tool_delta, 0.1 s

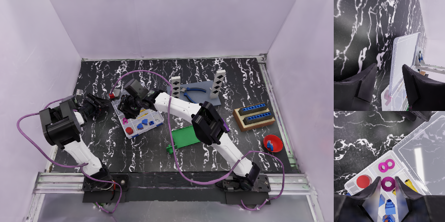R -213 858 497, -72 68 11, 16 2 99, 25. L -334 893 579, 42 41 81, 45 -87 20, 45. Camera 939, -2 86 51, 100 2 0

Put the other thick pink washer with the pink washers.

R513502511502506494489 L500500500500500500501
